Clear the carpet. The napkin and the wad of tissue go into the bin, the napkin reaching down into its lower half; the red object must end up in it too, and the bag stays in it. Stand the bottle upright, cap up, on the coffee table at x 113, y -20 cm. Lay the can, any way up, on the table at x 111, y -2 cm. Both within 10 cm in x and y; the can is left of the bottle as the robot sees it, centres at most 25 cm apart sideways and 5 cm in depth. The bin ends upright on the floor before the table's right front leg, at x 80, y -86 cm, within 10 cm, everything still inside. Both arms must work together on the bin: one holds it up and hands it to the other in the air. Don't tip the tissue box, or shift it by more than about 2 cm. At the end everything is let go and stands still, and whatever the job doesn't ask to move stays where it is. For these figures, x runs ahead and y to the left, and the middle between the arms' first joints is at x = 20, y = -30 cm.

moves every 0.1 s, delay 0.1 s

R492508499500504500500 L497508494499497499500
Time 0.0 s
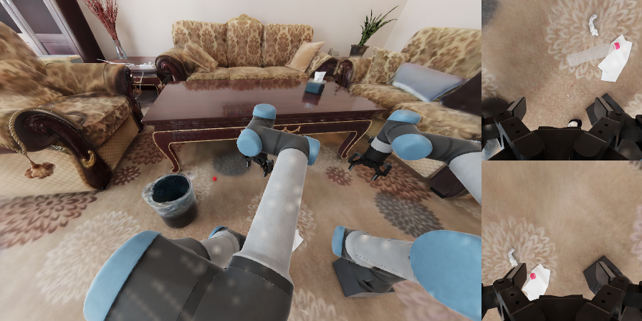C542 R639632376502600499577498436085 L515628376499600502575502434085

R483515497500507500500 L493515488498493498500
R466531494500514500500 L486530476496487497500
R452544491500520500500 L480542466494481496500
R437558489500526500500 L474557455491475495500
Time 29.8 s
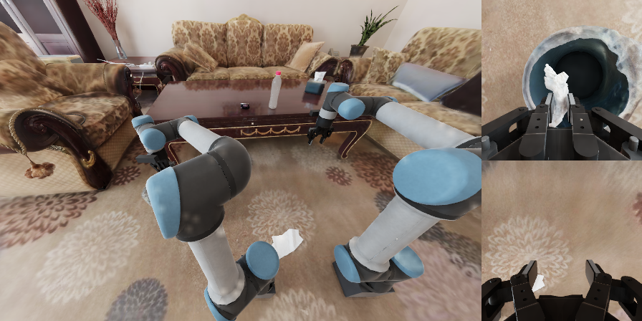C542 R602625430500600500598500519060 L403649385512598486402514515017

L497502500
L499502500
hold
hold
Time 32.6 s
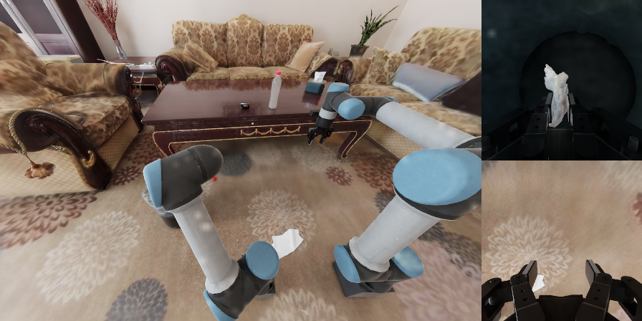C542 R602625430500600500598500519060 L402725385512598485402514514017

L501506501500500500520
L500503501500500500513
hold
hold
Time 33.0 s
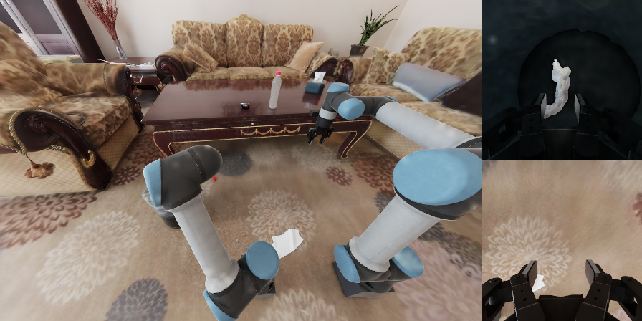C542 R602625430500600500598500519060 L402727385513598485402515514037

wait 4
L500488501
L500478501
L500456500
L500437500
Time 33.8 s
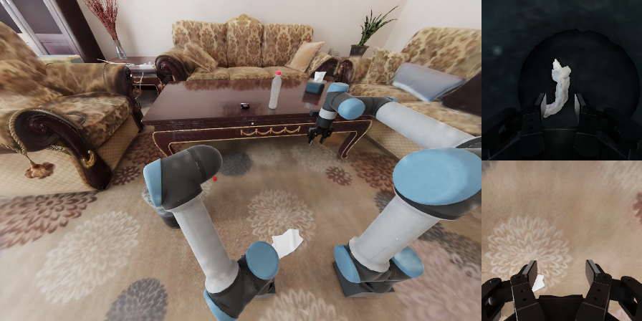C542 R602625430500600500598500519060 L402725385513598485402515514037

L500417500
L500402500
L500392500
L500386500
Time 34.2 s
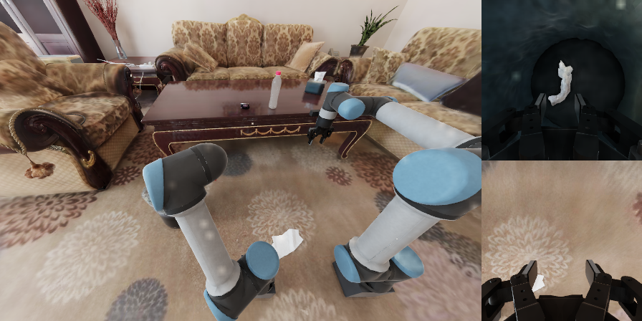C542 R602625430500600500598500519060 L402708385513598485402515514037

L501383499
L501382499
L502385501
L503388503
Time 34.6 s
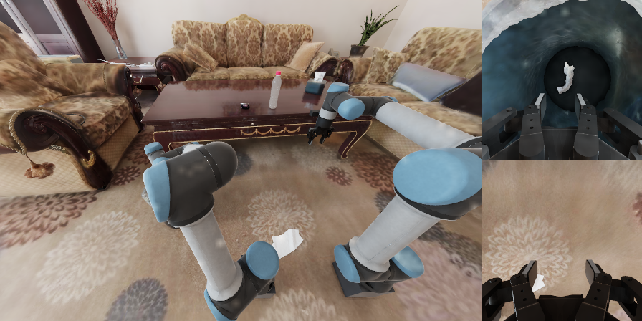C542 R602625430500600500598500519060 L402681386513598485402515514037

L510404514502500501500
L516419524503500501500
L527441544506500502500
L536460560508500502500
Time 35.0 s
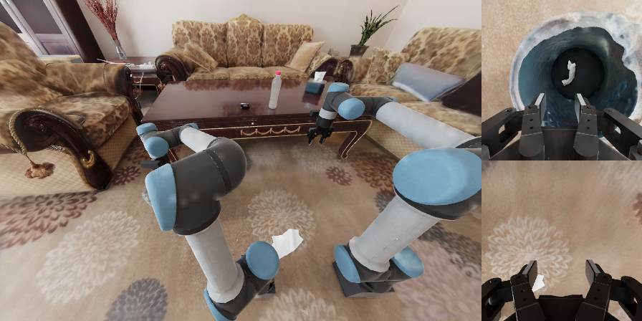C542 R602625430500600500598500519060 L403658389512598486402514514037

L545479576510500503507
L551493587511500503507
L553511591512500504510
L553526592512500503510
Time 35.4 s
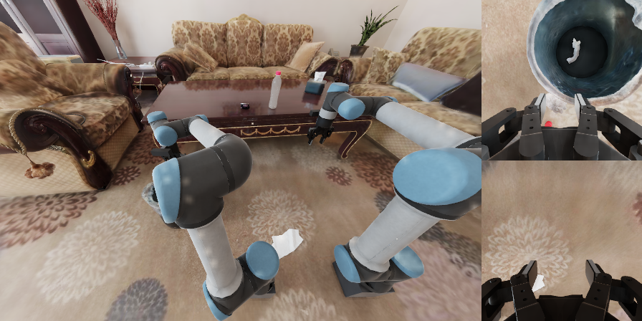C542 R602625430500600500598500519060 L413651406510599493402511515040

L550547585511500503506
L547564578510500503505
L542578569508499502500
L539587562507499502500
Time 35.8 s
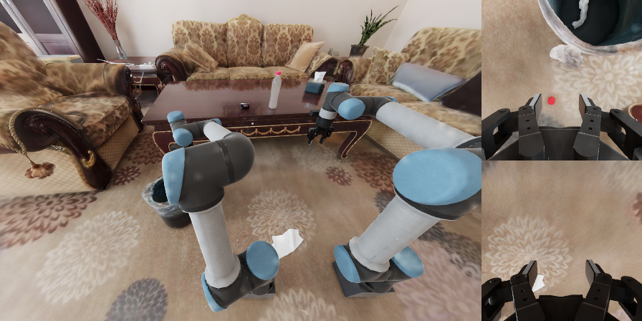C542 R602625430500600500598500519060 L425660427507600503402506516048

L536593557507499502500
L535596555507500502500
L534598553506500502505
L533598552506500502505
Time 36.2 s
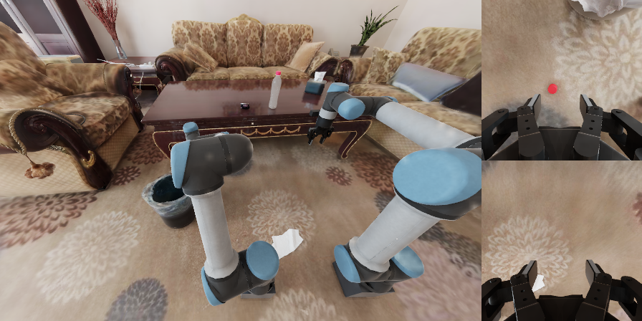C542 R602625430500600500598500519060 L433682442505599509401503516049

L531592548506500501506
L528585544505500501506
L523569535504500501500
L518555527503500501500
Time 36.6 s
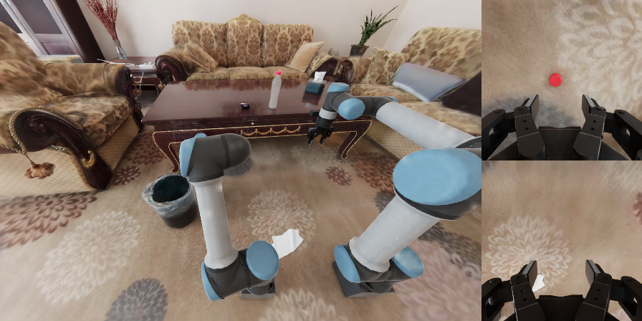C542 R602625430500600500598500519060 L441704454504599515401501516055

L512536518
L507522511
L504512506
L502506502
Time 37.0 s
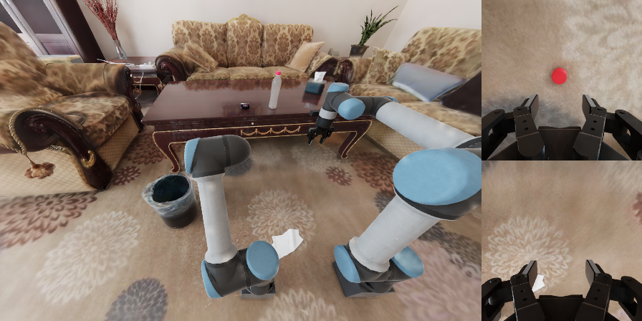C542 R602625430500600500598500519060 L444714459503599517401500516055

L501502501
hold
hold
L499498499
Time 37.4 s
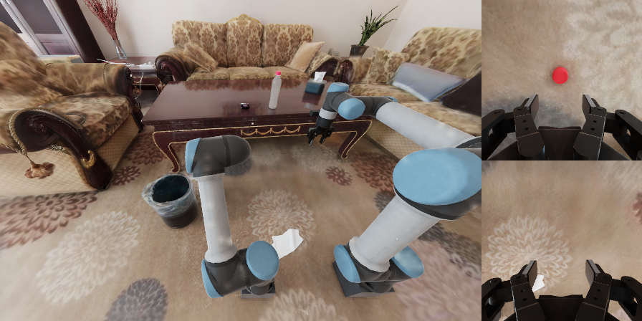C542 R602625430500600500598500519060 L445715460503599517401500516055

L499498499
L499498499
L499498499
L499498499
L499498499
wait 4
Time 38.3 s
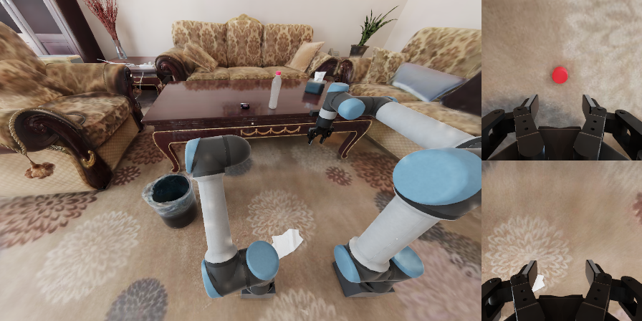C542 R602625430500600500598500519060 L445715460503599517401500516055

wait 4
L501511501
L501522501
L501541500
L502556500
L502558499
L502556499
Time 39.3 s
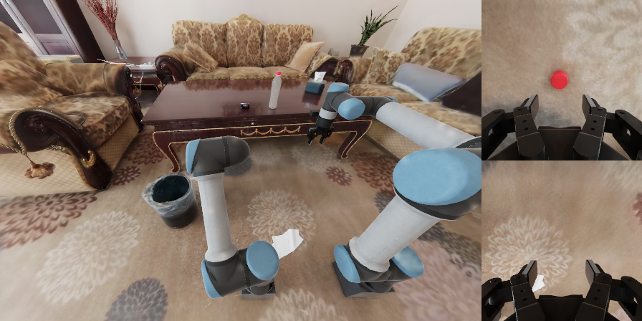C542 R602625430500600500598500519060 L444722460503598517401500516055

L502548499
L502540500
L502528500500500500489
L501518501500500500489
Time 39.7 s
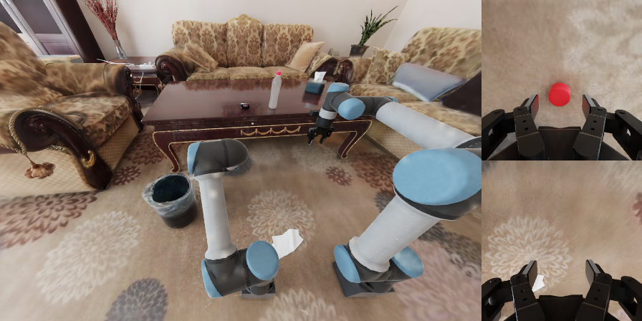C542 R602625430500600500598500519060 L445734459503599517401500516055

L501511501500500500480
L501506502500500500480
L501503502500500500484
L501502502500500500485
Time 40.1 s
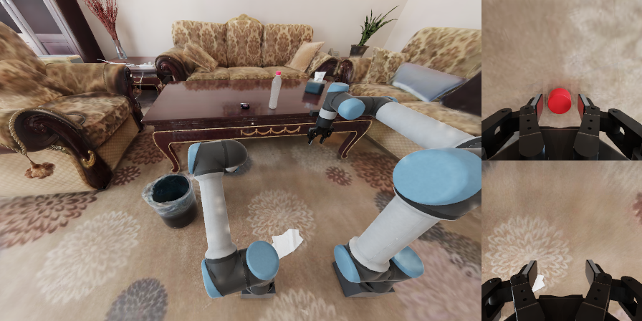C542 R602625430500600500598500519060 L445737459503599517401500516040

L501500502500500500486
L501499502500500500487
L501486501500500500470
L501475501500500500471
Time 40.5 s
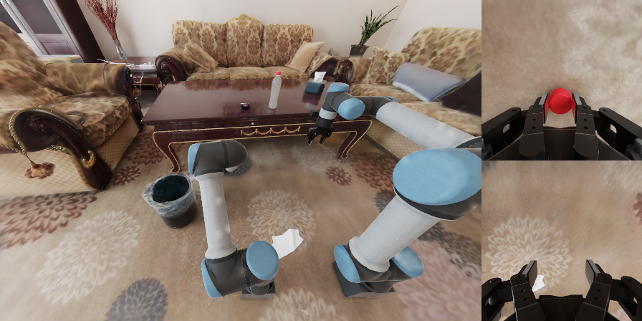C542 R602625430500600500598500519060 L445737460503599517401500516029

L501456500500500500472
L501439500500500500472
L501439499500500500472
L501443499
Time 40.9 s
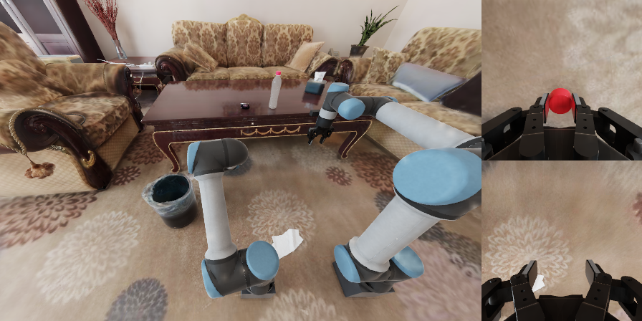C542 R602625430500600500598500519060 L445729460503598517401500516028

L502458499
L502473499
L502484499
L501491499
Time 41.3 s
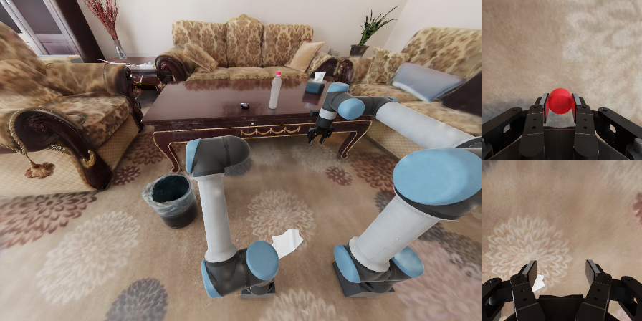C542 R602625430500600500598500519060 L445718460503598517401500516028

L501494499
L501496499
L501497499
L501498499
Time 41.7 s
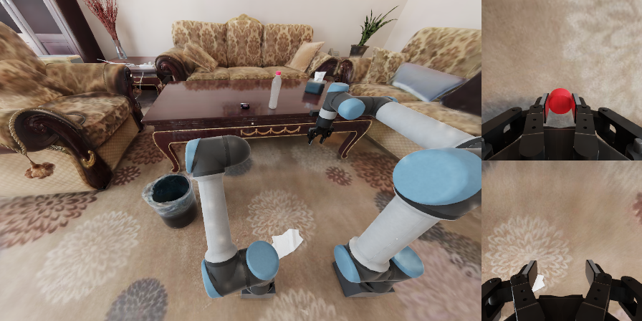C542 R602625430500600500598500519060 L445717460503598517401500516028

hold
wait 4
L497492495
L494482490499500499490
L488464479497500499490
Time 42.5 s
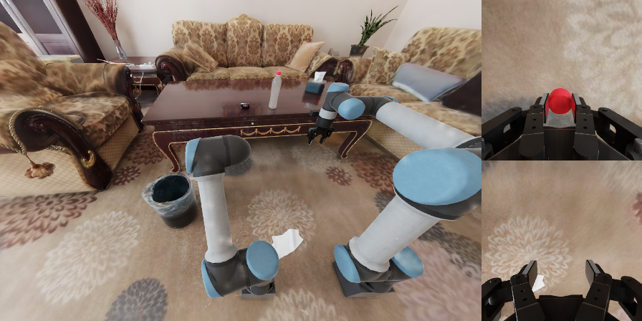C542 R602625430500600500598500519060 L445716460503599517401500516028

L482447470496500499490
L476430460495500498490
L472418453494500498490
L469410448494500498490
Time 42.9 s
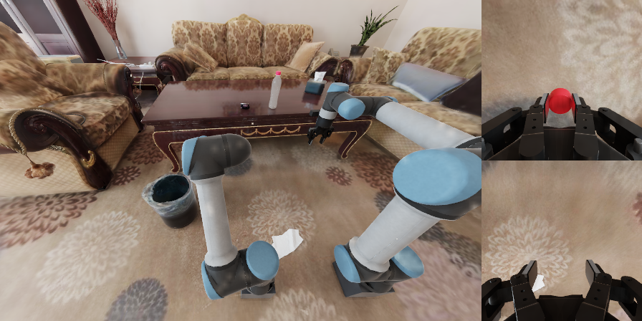C542 R602625430500600500598500519060 L442705454504599514401502516028

L468406445494500498490
L465405441493500498490
L463406438493500498490
L460411432492500497490
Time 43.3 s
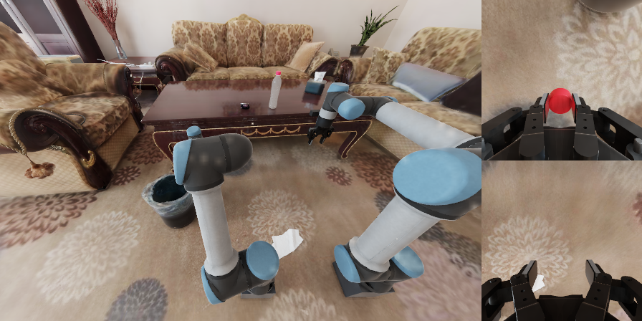C542 R602625430500600500598500519060 L434683441506600508401504516028

L457416427492500497490
L453426420491500497490
L450434415490500497490
L447446409490500497490
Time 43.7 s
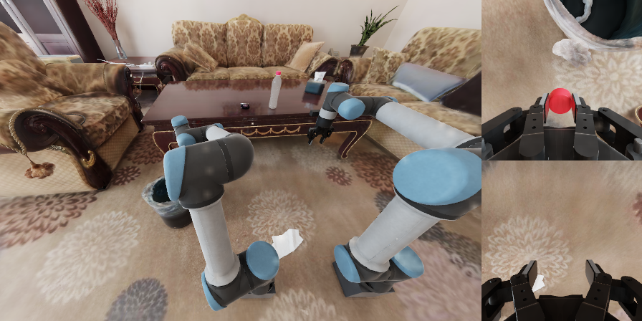C542 R602625430500600500598500519060 L424663424508600501402508516028

L445456406489500497490
L447468409490500497490
L450478414490500497490
L459486429492500498490
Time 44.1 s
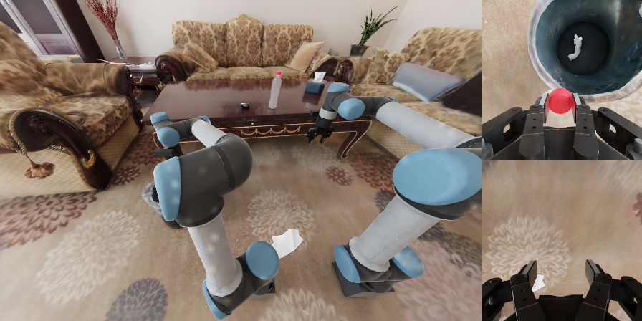C542 R602625430500600500598500519060 L412652402511599492402512515028

L467491443493500498490
L477494462496500499490
L485496476
L491497487
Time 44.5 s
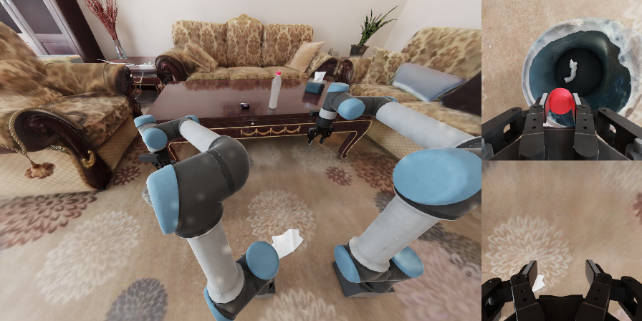C542 R602625430500600500598500519060 L404650388512598486402515515028

L494498493
L496498497
L497498498
L498498499
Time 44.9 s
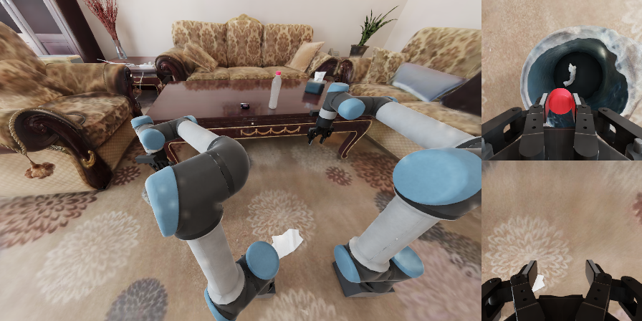C542 R602625430500600500598500519060 L402650386513598485402515515028

L498498500
hold
hold
hold
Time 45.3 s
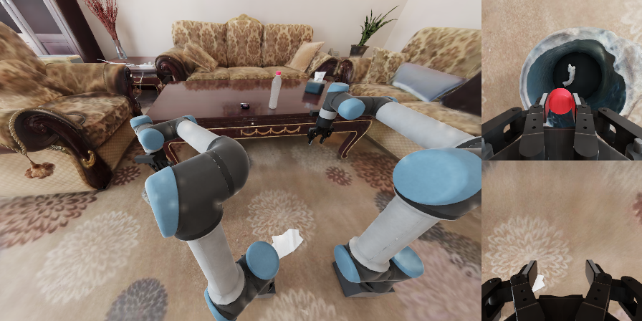C542 R602625430500600500598500519060 L402649385512598485402514514028

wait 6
L501512500
L501522500
L501541500
L501557500
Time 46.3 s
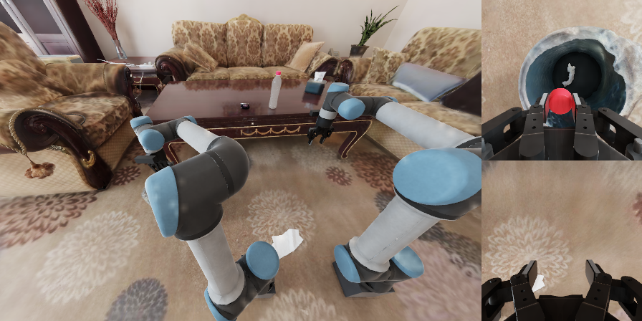C542 R602625430500600500598500519060 L402651385512598486402514514028

L501571500
L502581500
L502586499
L502589499
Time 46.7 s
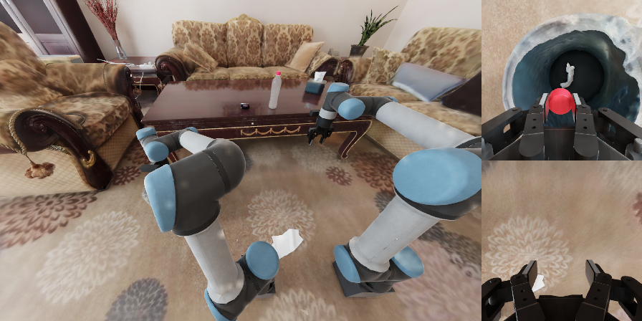C542 R602625430500600500598500519060 L402666385512598486402514514028

L502591499
L502592499
L503592499
L503592499
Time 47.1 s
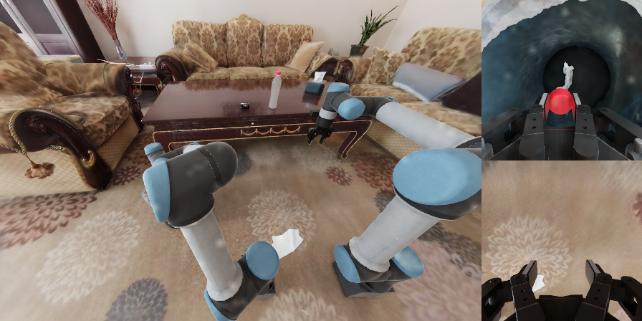C542 R602625430500600500598500519060 L402687385512598486402514514028

L503590499
L503587499
L503578499
L502568499
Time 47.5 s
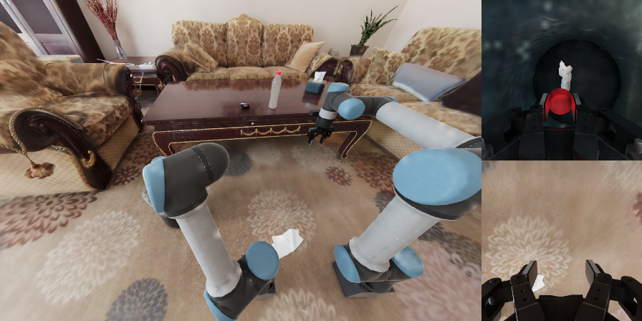C542 R602625430500600500598500519060 L402709385512598486402514514028

L502556499
L502547499
L502532499500500500520
L502521499500500500520
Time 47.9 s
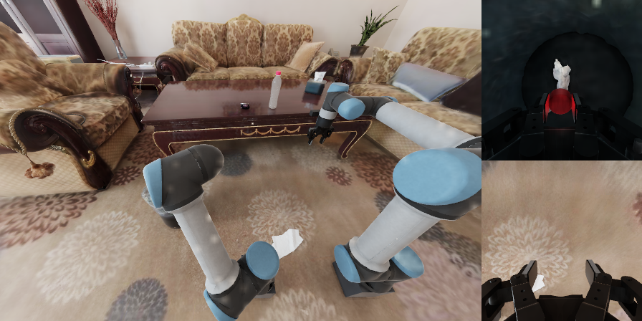C542 R602625430500600500598500519060 L402723385512598486402514514028

L502512499499500500520
L502507499499500499520
L502504499499500499514
L502502500
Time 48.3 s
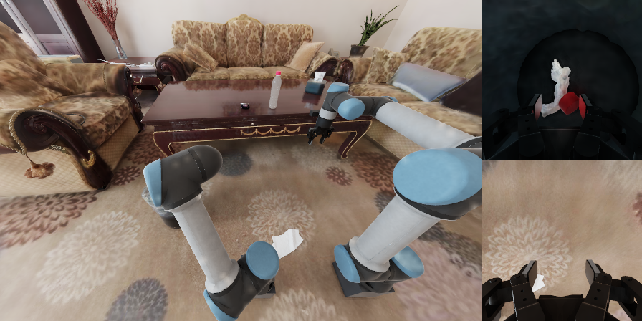C542 R602625430500600500598500519060 L402726385512598485402514514048

hold
hold
hold
hold
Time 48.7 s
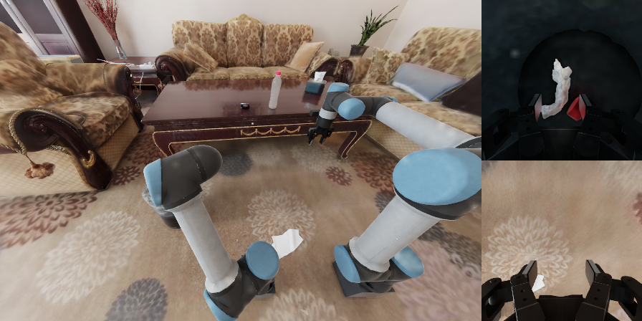C542 R602625430500600500598500519060 L403727385513598485402515514048

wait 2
L499488500
L499478500
L499456500
L499437500
L499417500
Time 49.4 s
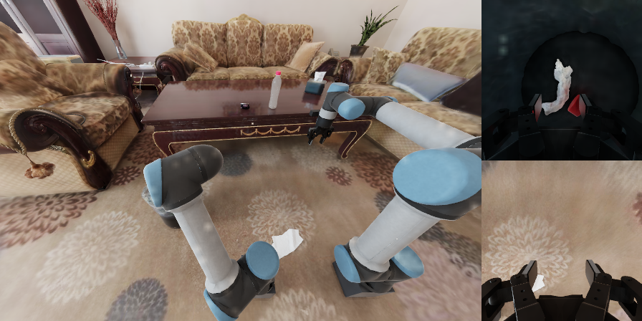C542 R602625430500600500598500519060 L403722385513598484402515514048

L499402500
L499392500
L499387500
L500384499
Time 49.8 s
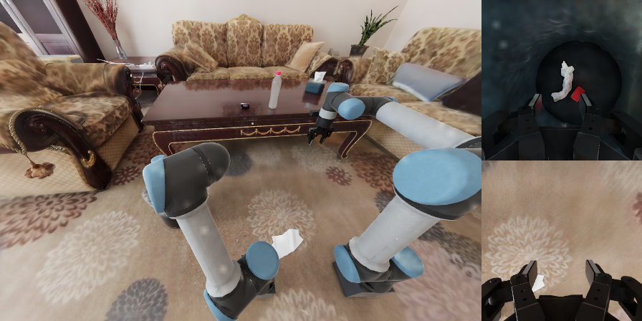C542 R602625430500600500598500519060 L402701385513598484402516514048

L500383499
L502387498
L504393498
L514412496
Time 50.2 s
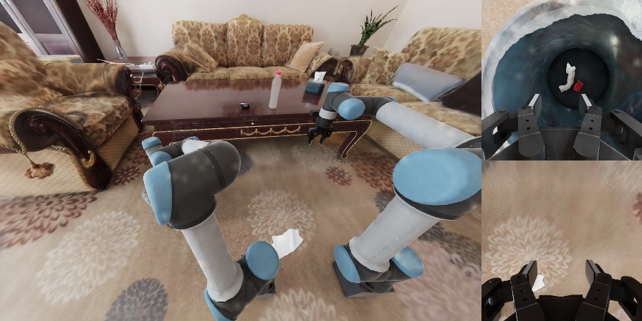C542 R602625430500600500598500519060 L402674386513598484402515514048

L524430494500499501500
L543458491500497502500
L559481488500496502500
L577503485499495502500
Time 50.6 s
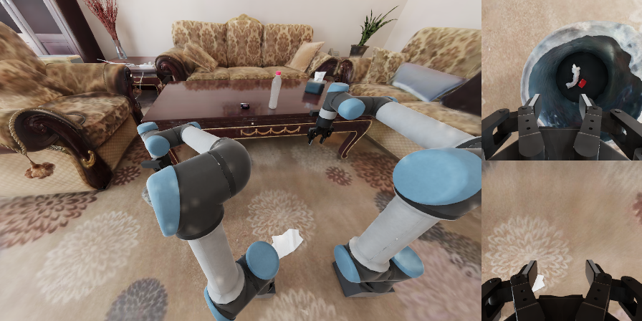C542 R602625430500600500598500519060 L408656384513598485402515513048

L590518482499494502500
L599528481498494502500
L603534479498493502500
L606537478498493502500
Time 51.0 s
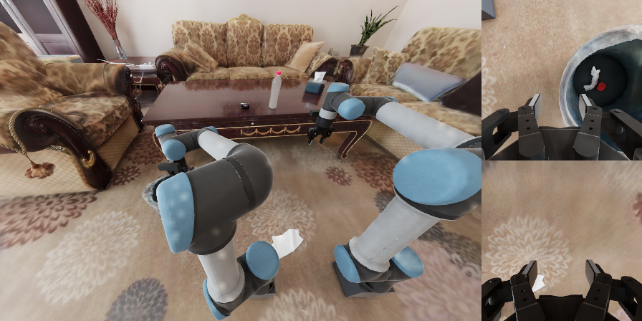C542 R602625430500600500598500519060 L428658381512598484401513509048

L607538478498493502500
L607539477498493503500
L607539477498493503500
L607539477498493503500
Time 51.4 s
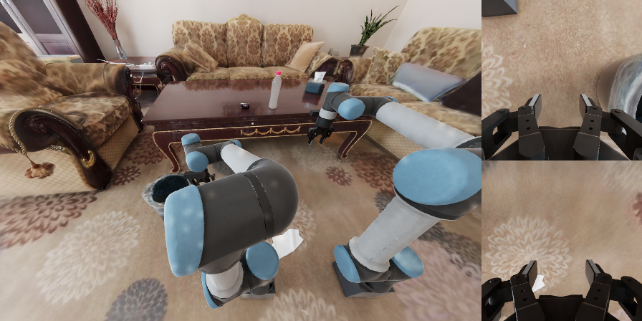C542 R602625430500600500598500519060 L454667376511598483401512503048

L607539477498493502500
L607539477499493502500
L607539477499493502500
L607539477499493502500
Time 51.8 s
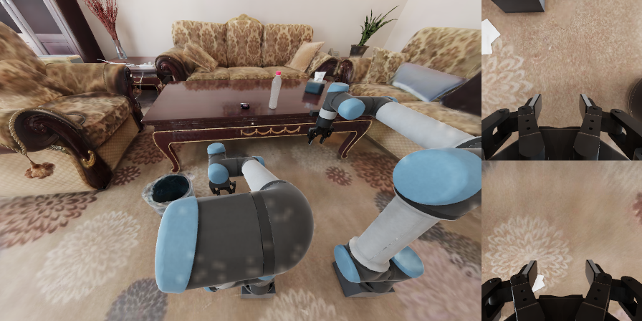C542 R602625430500600500598500519060 L480676371510598482401510497048

L607540476498493502500
L607540476498493502500
L606539476498493503500
L606539476498493503500
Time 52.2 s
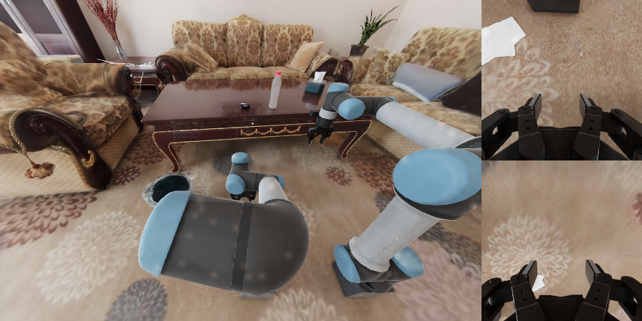C542 R602625430500600500598500519060 L509687366509598481401507490048

L606539476498493503500
L606539476498493502500
L606539476498493502500
L606539476498493502500
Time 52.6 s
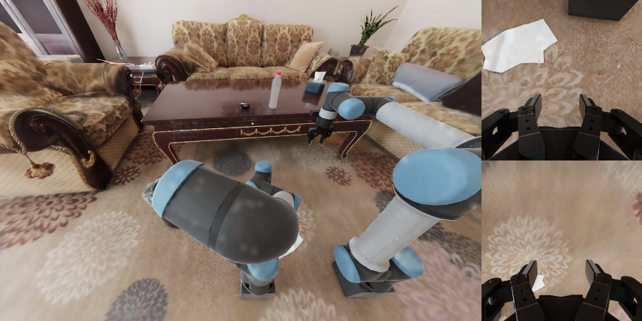C542 R602625430500600500598500519060 L532695362508598480401505485048

L606539476498493503500
L606539476498493503500
L605539476498493503500
L597536478499493502500
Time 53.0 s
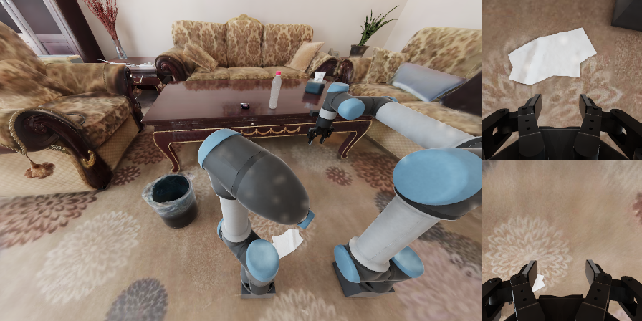C542 R602625430500600500598500519060 L558704356507598479402503479048

L588533481499494502500
L573527484499495501500
L560522487499496501500
L540515491
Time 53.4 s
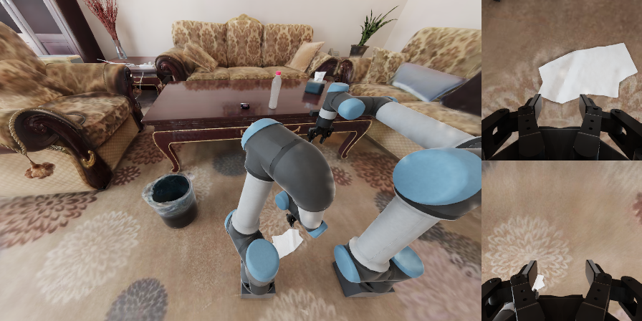C542 R602625430500600500598500519060 L579712352507597479404501474048

L525509494
L513505497
L507503499
L503501500
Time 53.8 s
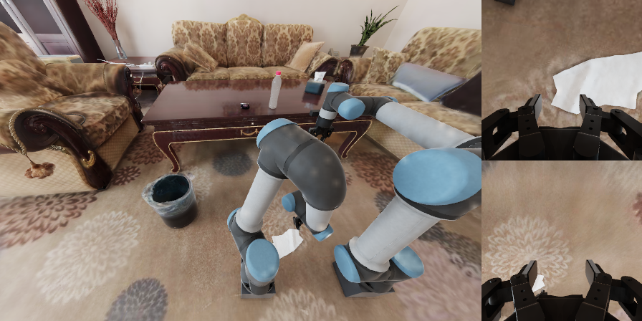C542 R602625430500600500598500519060 L587714350506597478404500472048

hold
hold
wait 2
L501509498
L501518497
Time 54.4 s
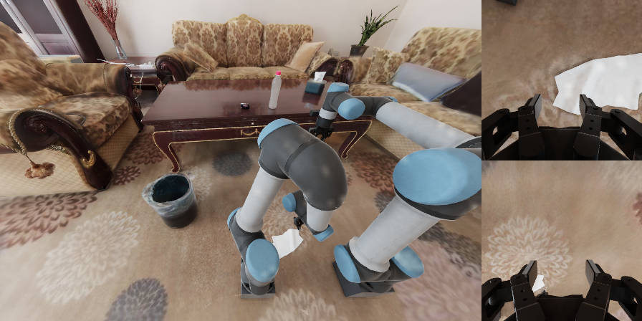C542 R602625430500600500598500519060 L588715350507597478404500472048

L503533493
L503546491
L503551490
L502551489
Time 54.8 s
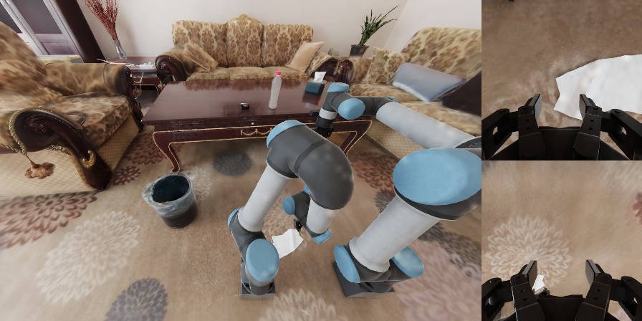C542 R602625430500600500598500519060 L589721349507597478404501472048

L501544490
L500536492
L500529493
L499525494
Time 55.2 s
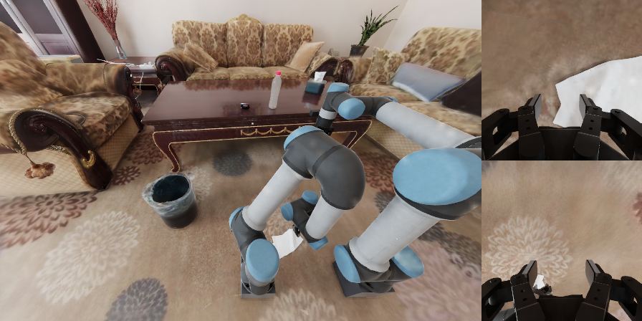C542 R602625430500600500598500519060 L590732347507597478404501472048

L499516496500500501490
L499510497500500501490
L499504498500500501478
L499501499500500500478
